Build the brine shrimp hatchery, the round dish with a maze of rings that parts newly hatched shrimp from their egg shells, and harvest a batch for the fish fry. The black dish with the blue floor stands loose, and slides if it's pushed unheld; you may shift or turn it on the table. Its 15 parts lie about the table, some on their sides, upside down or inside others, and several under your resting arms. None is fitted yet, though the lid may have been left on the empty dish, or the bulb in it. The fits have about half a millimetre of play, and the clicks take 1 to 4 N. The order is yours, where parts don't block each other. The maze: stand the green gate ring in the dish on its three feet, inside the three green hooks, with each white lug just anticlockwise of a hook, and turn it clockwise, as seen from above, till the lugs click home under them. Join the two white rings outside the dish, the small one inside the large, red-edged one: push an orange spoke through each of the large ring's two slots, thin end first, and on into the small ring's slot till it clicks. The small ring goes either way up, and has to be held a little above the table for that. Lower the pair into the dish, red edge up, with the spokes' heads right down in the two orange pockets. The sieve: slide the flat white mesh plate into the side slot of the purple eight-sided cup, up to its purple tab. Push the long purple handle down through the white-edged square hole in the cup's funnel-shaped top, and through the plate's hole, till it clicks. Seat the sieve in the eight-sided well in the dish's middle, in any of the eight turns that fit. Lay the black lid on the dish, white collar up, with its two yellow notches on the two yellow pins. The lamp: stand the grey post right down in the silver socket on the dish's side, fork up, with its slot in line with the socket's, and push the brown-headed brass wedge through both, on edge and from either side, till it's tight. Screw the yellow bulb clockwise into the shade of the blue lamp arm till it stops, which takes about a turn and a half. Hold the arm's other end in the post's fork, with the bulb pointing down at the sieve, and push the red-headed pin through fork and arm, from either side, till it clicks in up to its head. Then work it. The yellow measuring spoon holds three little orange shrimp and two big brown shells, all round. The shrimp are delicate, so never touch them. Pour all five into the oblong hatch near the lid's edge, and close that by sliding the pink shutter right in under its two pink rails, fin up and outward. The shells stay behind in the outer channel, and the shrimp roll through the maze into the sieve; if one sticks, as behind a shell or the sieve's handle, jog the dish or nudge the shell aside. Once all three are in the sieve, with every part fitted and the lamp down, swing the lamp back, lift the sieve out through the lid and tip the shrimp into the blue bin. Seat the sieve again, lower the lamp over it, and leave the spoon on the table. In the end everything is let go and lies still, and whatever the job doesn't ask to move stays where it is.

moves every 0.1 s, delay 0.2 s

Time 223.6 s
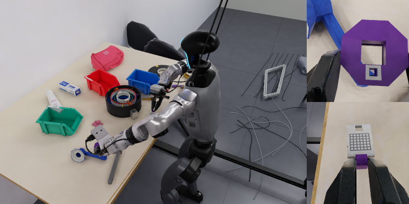C540 R498702480463560429411500545009e551670536 L443706427457570557576495564052e499648400

R514454543504509508492e548461501 L533488556503530499490
R510460534504507508492 L535486554503529500490
R506465526504505508492 L538486554503529501490
R499474512502502507492 L541484551503529502490
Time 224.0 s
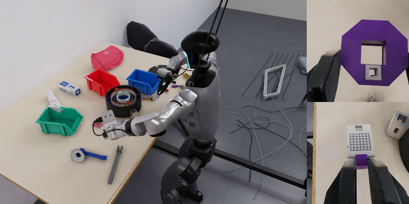C540 R504692496454562436417495555009e566658539 L452702444477569569592492538052e498647400

R497484505500501505492 L542483550503529503490
R495490500499500505492 L544482546504529505490
R495492501499500504492 L546481544504529505490
R496492501500500504492 L548480541505528506490
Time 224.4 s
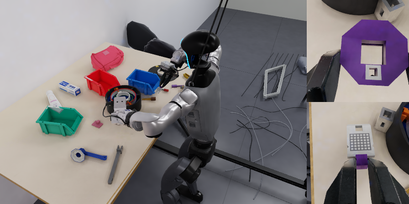C540 R507685502450563441419491559009e573651538 L467697463503565576600494501052e495650402

R496493501500500504492 L548479540505528507490
R496494502500501503492 L548480535505526508490
R497496501 L547481532506525508490
R498498502 L537486523505519506490
